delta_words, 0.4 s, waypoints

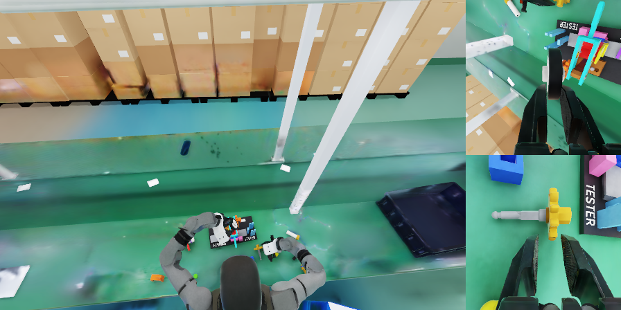R 152 1105 306, -66 75 12, -23 -35 91, 21. L -22 870 347, 54 80 26, -78 60 -18, 12. Camera 1129, -1 75 66, 100 1 0

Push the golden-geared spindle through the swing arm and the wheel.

R left 8 down 8 away 3 tipaway 0 close 1 L right 0 tipaway 0 close 12
